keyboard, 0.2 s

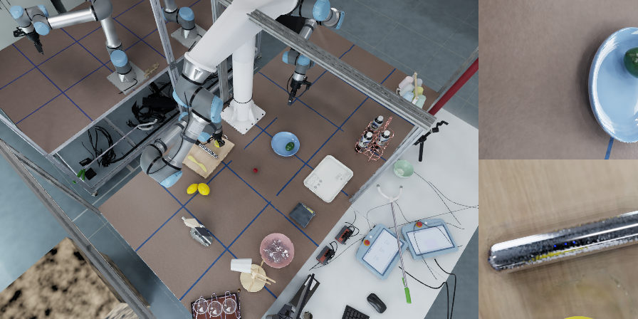R -150 1863 1077, 0 100 0, -59 0 80, 56. L 354 1757 1340, -21 84 -49, -33 -54 -78, 51. Camera 1939, 0 89 45, 100 0 0

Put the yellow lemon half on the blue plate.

R> r1 x39 L> x1
